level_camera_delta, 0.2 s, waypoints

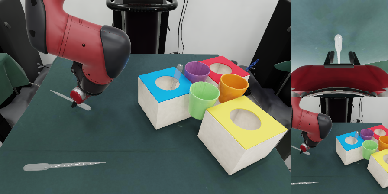R -195 420 456, -47 84 28, -52 -1 -86, 32. Camera 458, 2 66 75, 100 -2 0

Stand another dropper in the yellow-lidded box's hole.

R500520501500500500498
